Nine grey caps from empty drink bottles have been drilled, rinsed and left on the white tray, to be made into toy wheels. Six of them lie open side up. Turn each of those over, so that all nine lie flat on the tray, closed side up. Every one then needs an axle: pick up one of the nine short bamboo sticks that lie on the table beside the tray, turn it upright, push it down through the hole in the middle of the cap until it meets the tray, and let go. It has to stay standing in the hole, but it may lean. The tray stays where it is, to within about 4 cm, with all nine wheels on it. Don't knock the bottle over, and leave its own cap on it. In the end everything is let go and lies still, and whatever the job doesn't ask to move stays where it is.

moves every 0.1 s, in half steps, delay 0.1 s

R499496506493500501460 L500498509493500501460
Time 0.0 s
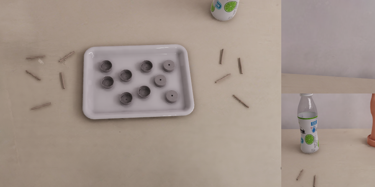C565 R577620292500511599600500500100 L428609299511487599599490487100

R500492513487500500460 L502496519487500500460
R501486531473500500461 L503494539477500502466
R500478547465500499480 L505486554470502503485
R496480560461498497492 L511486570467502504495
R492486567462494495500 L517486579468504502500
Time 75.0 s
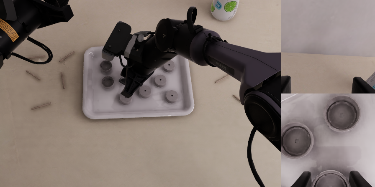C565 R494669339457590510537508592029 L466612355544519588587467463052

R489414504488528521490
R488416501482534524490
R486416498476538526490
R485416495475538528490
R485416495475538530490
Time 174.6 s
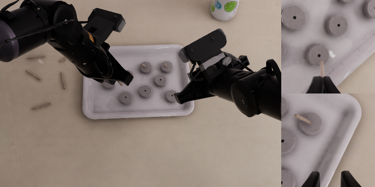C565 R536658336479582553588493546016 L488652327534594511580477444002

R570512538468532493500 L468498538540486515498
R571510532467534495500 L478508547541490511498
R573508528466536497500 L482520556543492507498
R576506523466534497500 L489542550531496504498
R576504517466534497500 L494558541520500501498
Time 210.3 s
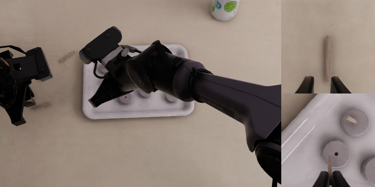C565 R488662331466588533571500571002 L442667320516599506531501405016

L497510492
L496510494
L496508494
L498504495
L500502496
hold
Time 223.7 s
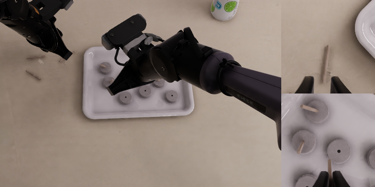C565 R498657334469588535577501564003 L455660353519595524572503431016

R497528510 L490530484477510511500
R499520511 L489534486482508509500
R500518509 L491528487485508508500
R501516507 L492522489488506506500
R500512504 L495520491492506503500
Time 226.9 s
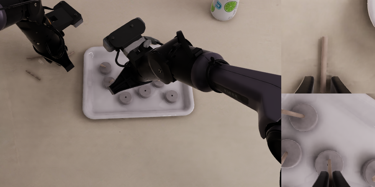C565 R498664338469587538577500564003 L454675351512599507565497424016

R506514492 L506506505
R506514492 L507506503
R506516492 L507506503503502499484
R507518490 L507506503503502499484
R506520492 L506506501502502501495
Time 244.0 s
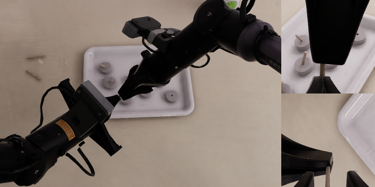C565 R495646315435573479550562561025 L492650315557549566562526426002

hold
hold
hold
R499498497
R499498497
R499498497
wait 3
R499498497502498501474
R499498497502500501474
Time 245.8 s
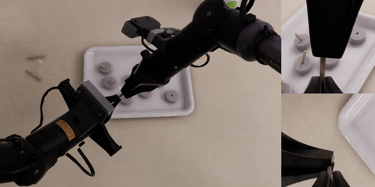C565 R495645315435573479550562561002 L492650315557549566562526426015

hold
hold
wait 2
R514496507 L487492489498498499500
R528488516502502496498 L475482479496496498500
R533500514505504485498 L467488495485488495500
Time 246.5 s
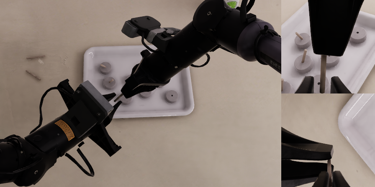C565 R496645315435573479550562561003 L490649313556550566563525427016

R535514510510508474498 L466496515477482491500
R527528504516510466498 L467508537470474488500
R520538501523512462498 L468506553468468483500
R513538500526514464498 L468504558471466482500
R512534503532514466498 L465510559470466484500
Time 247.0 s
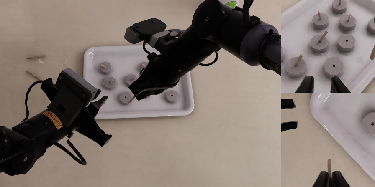C565 R502650315452587489564543564003 L483651319548559565577507437016

R508524511535512473498 L460514556469466485500
R505516513540512477498 L457514557469464485500
R495506515544508483498 L452512554471464486500
R488498516545506488498 L448512553471464486500
R474504523548502496498 L443512550473462487500
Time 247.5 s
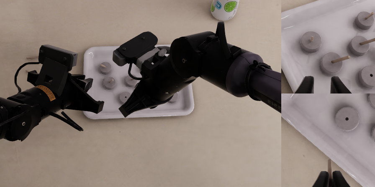C565 R503653315468594513572515568003 L473655329538569562590488459016

R463514527547498503498 L439512548473462487500
R469534532535498506498 L435510547475460488500
R480550537523500507498 L432510545476460486500
R491550533512500503498 L432510541477460489500
R499544526506500501498 L432510536477460489500
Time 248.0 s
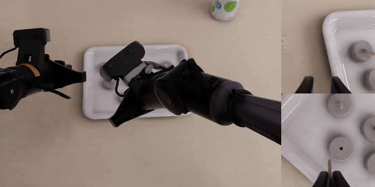C565 R498658319467589532571502570003 L461658337527577558596477485016

R500524518 L437510530475458488500
R502512514 L441510525473458487500
R501508512 L450508521472462489500
R502506510 L457508515471462491500
R502506510 L467508509470462492500
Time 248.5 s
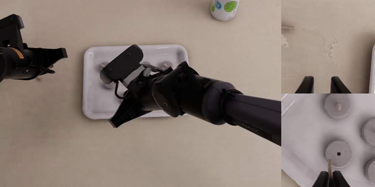C565 R498661320467588533571500571003 L449661341518586547593469521016

R502508510 L471508504469462494500
R503506508 L478506500468462498500
R502504505 L483504498467462500500
L489500495470462503500
L491498491470462508500
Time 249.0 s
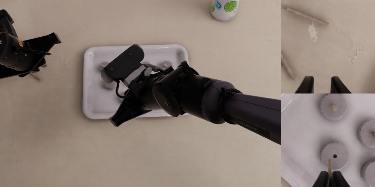C565 R498662321467588534571500571003 L445663341510595530582475551016

L496494489472460511500
L496490489475460515500
L492488489479458516500
L486486491482458520500
L487500494487466518500
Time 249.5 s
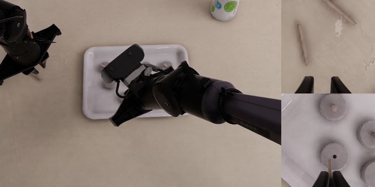C565 R498662321466588534571500571003 L445662339496599514566492575016

L488514497490474515500
L489520499494482513500
L493516501497488510500
L496510503499492506500
L497510505
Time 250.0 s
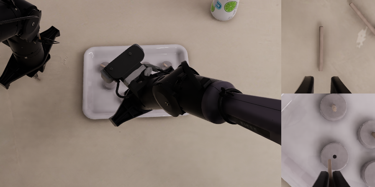C565 R498662321466588534571500571003 L443666337487599507556501583016

L497512505
L497512505
L497512505
L497508505
L496506503
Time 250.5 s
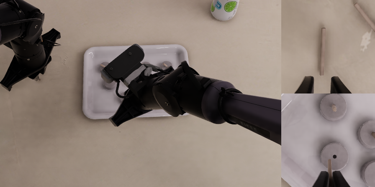C565 R498662321466588534571500571003 L443668337486599507555502584016

L497502501
hold
hold
hold
hold
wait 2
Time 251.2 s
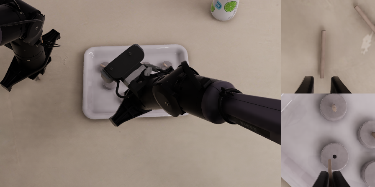C565 R498662321466588534571500571003 L443669337485599507555502584016

hold
R499500506 L494514504
R498500514500502500498 L488524507502502501500
R496500513 L488524507
R497500510 L488522506
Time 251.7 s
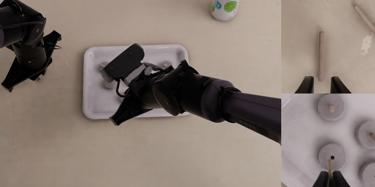C565 R498663322467588534571500570003 L443671338485599508556502583016

R500504504 L491520505
R501506503 L492520503
R499506502 L493520501
R500506500 L493516501
R501506498 L493512501
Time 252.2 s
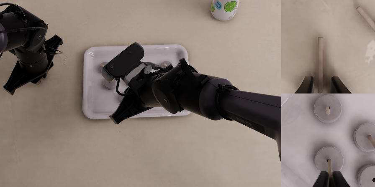C565 R498664323467588534571499570003 L443675338485599508557502582016

R501508498 L493506501
R502508496 L493506501
R503508495 L491506500497498501484
R503510495 L491506500497498501484
R502510496 L492506498497498501495
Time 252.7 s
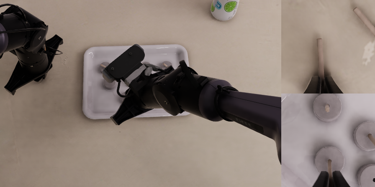C565 R499665323467588534571499570003 L443675339486598510557500582002

R499508497 L493506497
R499508497 L495506497
R498508499 L495506497
R498508499 L496506498
R499504497 L497506496
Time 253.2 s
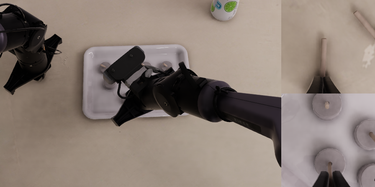C565 R499667323467588534571499570003 L442675339486598510556500583003

L497504496
L497504496
L499504497
L499504497
L499504497
L499504497
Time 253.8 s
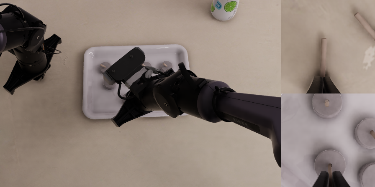C565 R499667323467588534571500570003 L442675339486598510556500583003

L499504497
L499504497
L499504497
L499504497
L499504497
R498504499 L499486497
R497506501 L500468500
R497506501 L510442498501508498498
R498506499 L526418501504516495498
R500506500 L531418508508516493498
R500506500500500500514 L549430508512526488498
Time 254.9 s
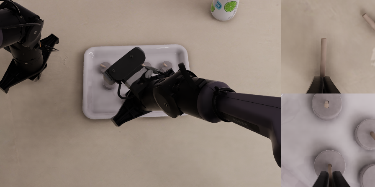C565 R499667323467588534572500570003 L441670338485599507559504580003

R501506498501500498510 L564446504514536485498
R501498498501500498506 L577458501518544482498
R502490496 L582470499519548483498
R506474496 L583478498522548482498
R512460494498500499500 L583480498522548482498
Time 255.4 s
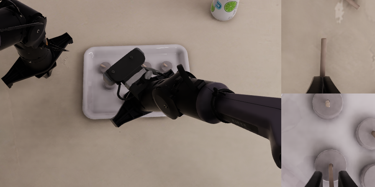C565 R499667323467588535572500570012 L451667336495599514578495563003

R523450498494504499500 L583478498524548483498
R533448505490508497500 L583476498524548483498
R541454515485510499500 L582474495526548483498
R541460520484512501500 L581472492528548483498
R541470520481512502500 L578468491530548483498
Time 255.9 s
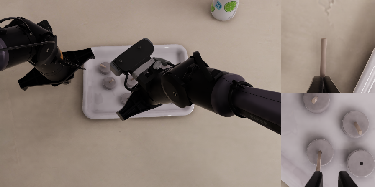C565 R504660323469590530575504566012 L464669334509597522592483535003

R538476518480512504500 L578466491532546484498
R534478516480508504500 L576464490532546484498
R531480515481508507500 L574462489533546487498
R523480511480504508511 L572460488535544488498
R518482509480504510511 L570458487536544489498
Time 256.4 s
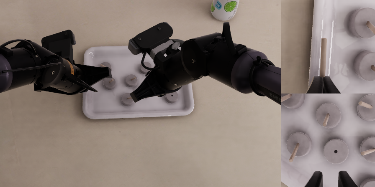C565 R511657327468592521579514559016 L475668330523592531597475503003

R512480503479500512506 L567456485537542487498
R508480502481498513500 L563454484539542488498
R502478496482496514500 L559452484541540489498
R498476495481494516500 L557450483542540491498
R493474492483492516500 L554448484544538492498
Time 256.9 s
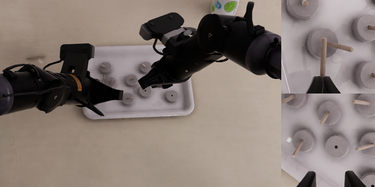C565 R512653327460591510577528557022 L483667325535585540592475471003

R489472490483490516500 L550448484544536492498
R485470489485490517500 L546446482546536493498
R482470487487488518500 L542444482546536496498
R480468486490488517500 L537442482548534496498
R480468486490486517500 L533440482548530496498
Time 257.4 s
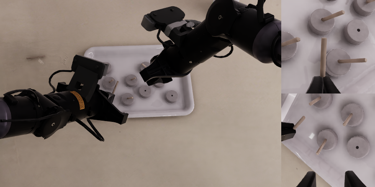C565 R508649325450586500570541558022 L489663321545575549582486444003

R480466486490486517500 L528438483550528497498
R480464486490486520500 L524438483549528499498
R480466486490486520500 L519436483551526500498
R478466485490484520500 L517436484550524502498
R476472480491484518500 L512438484548520501498
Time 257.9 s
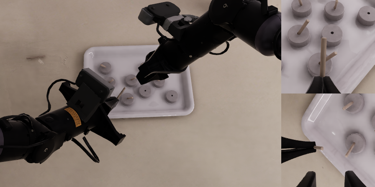C565 R503643323440580491560552560022 L491659316552562558569508428003

R475476474491484518500 L509440486544516501498
R476488471491486514500 L509446491537512498498
R477498469490486511500 L509450495529508496498
R482500473493490505500 L510456498519506493498
R485504475492492503500 L511460501513502491498
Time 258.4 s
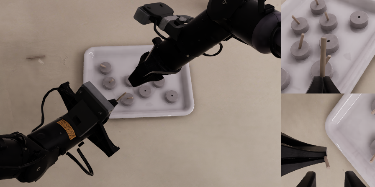C565 R499642320435574484552559562022 L490655315555554564562525426003

R489504477492492503500 L511462501511502492498
R490508480493494501500 L512464499509502491498
R490510480495494502500 L512464499509502491498
R489510481495496502500 L509472500506500492498
R487512485 L506482501504500495498
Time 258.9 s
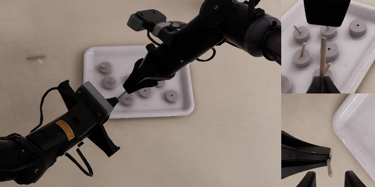C565 R497644317435573480550561561022 L491651315557550565562526426003

R487512489 L504492502
R490508493 L502496501
R494502495
R497498496
R499498497
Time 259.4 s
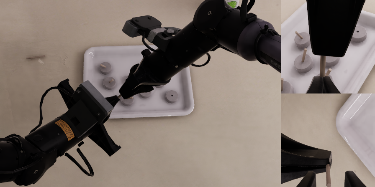C565 R496646316435573479550561561022 L491651315557549566562526426003

R499498497
R499498497
R499498497
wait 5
R501498498500498500478
R501498498500498500478
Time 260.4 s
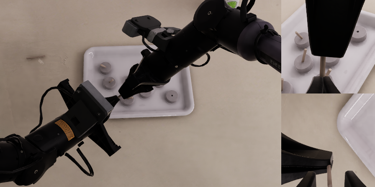C565 R495645315435573479549562561010 L491651315557549566562526426003

R501500498500500500490
hold
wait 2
L500500500500500500515
L500500500501500498515
L500500500500500500511
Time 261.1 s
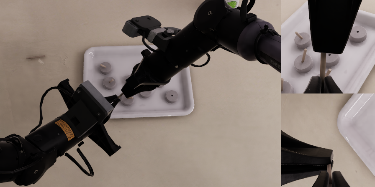C565 R496646315435573479549562561002 L492650315557549566562526426015

hold
hold
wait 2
R513492511501500498498 L487494494499500502500
R527486517503502495498 L473486487497498505500
R536494517506506487498 L464498516493494514500
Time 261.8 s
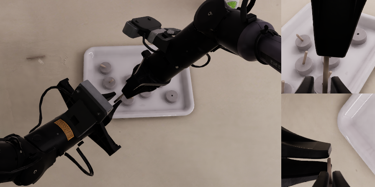C565 R496645315435573478549562561002 L491648314558548566562527426016

R540506515509510477498 L457520544486492524500
R532512511509510476498 L460528556485492526500
R529520509512512475498 L460526565484492524500
R526524506515512474498 L456532568483494525500
R522526504517512473498 L453534571483494527500
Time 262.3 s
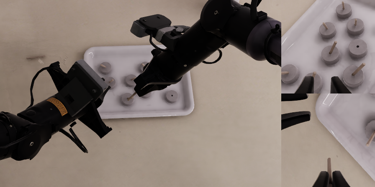C565 R503647316445582485561552561002 L484650325546560565563529428016

R523522507519512474498 L445534569483496527500
R523518511521514475498 L440532565482498524500
R523516513523514475498 L436532565478496523500
R516508512519510484498 L454526540483498516500
R515506514520510485498 L450526536481500516500
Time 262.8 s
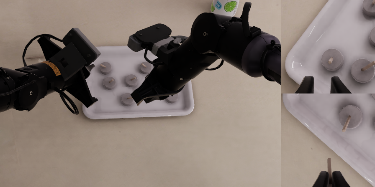C565 R506651315458591496570535562002 L474654338536572560560532426016

R515502516524510487498 L442528539481502517500
R516502519527510484498 L430528549477504520500
R513498519531510486498 L425528546473506518500
R509492522535508488498 L421528540471510519500
R505488522536508490498 L425528533473512520500
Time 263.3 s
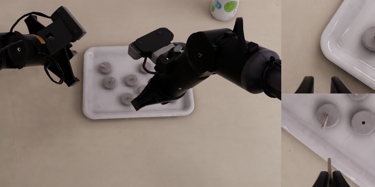C565 R510653317468594513577518562002 L461657349527583549555528421016

R497498530540506495498 L422526525468520520500
R489508537547504500498 L420526519465524521500
R491530542537502502498 L420522510461530521500
R492544545527500504498 L424518501462532519500
R497540539515500505498 L425516491460534519500
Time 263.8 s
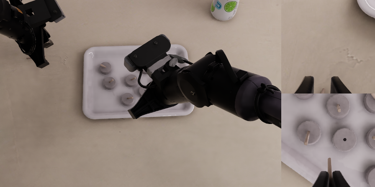C565 R509656322471589534578501563002 L447659355522594527538518409016

R500534529508500502498 L430514484462534515500
R501518521 L446512483469524509500
R498508517 L458522482475516506500
R499502515 L467532482480512504500
R499500515 L470536484483510503500
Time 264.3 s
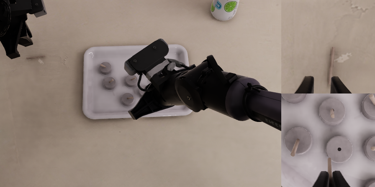C565 R509661323471589535577500563002 L437661355519598509522505403016

R499498515 L475532483485510504500
R500498513 L477524487488506503500
R499498511 L484522488490504502500
R498498508 L488524488491502500500
R498498504 L490526489493500501500
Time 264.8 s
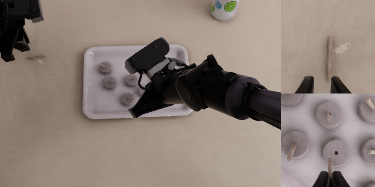C565 R509661325470588536578500563002 L435665354518598504518500402016

L492528489493500501500
L492526489
L492522489
L492518489
L491516487
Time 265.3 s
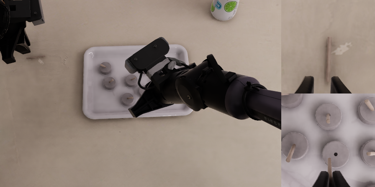C565 R509661325470588537578500563002 L435667354518598502517499402016

L491514487
L493514488
L494512490
L495508493
L495504496
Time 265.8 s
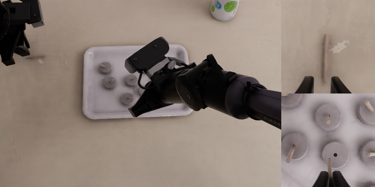C565 R509661325470588537578500563002 L434669353518598501518498402016

L499502497
hold
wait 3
R500500509 L507512499
R499502515499502502498 L514524498
R500502513 L512522497
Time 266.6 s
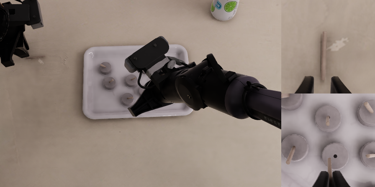C565 R509661326470588538578499563002 L433670352517598500518497402016

R504508506 L511520501
R505512503 L511518501
R504514500 L508518502
R504514500498502499498 L508520502
R504514497 L510514503
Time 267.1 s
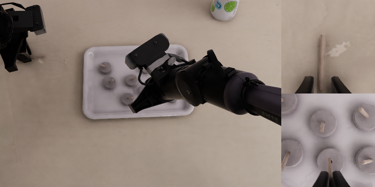C565 R509661327470588537578500563002 L434674352517599500518497402016

R504514495 L510510503
R505514494 L510508503
R506518492 L510508503
R507518490 L510506503503500499484
R507518490 L511506501501500498484
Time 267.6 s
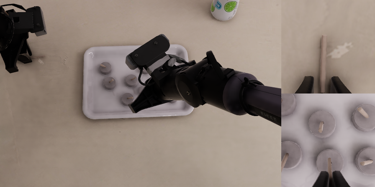C565 R509662328470588538578500562002 L433675352517599500518497402011

R506518492 L511508496499500497495
R503518493 L509506495
R503518495 L509506495
R503518495 L507506495
R503516495 L506506496
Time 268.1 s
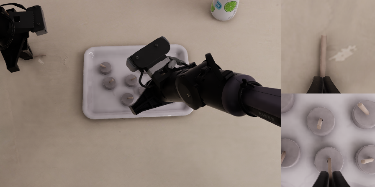C565 R509664328470587538579500562002 L434675353517598502518498402003

R503514493 L504506495
R504512491 L503506495
R503510493 L503506495
R503510493 L502506496
R503508495 L500504496
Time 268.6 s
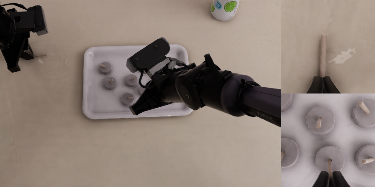C565 R510665327470588538578500562002 L435675353518598502518498402002

R503508495 L500504496
R503506495 L500504496
R503506495 L500504496
R503506495 L500504496
R502504496 L500504496
R502504496 L500504496
R501504498 L500504496
L500504496
L500504496
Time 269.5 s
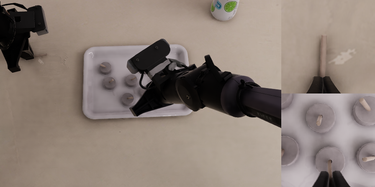C565 R510665327470588538579500562002 L435675353518598502518499402002

L500504496
L500504496
L500504496
R497494501 L500504496
R497494501 L500504496
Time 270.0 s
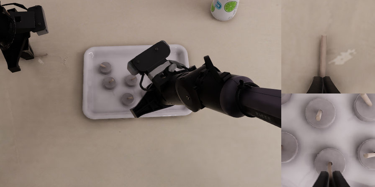C565 R510666326471588537578500562002 L435675353518598502518499402002

R497494501 L500504496
R498494504 L500504496
R498494504 L500504496
R498498504 L499488497
R498502504 L501470498
L515448501504498500498
L532424502509496500498
L528420511513494500498
R498500504502500501514 L543430512519492498498
